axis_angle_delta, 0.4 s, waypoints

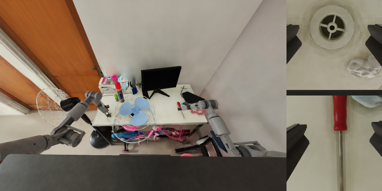R 651 -387 72, 47 -1 -88, 13 -99 8, 65. L 613 375 33, 10 -14 -99, -83 -55 0, 68. Base. Camera 106 2 929, 64 2 -76, 1 -100 -1

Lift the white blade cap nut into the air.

right position: 0.0 0.0 0.0; rotation: -0.40 -0.82 -0.40 0.1; gripper: 6.5
left position: 0.2 -0.3 -1.4; rotation: -0.64 0.76 0.10 0.1; gripper: 6.8
base: 0.0 0.0 0.0
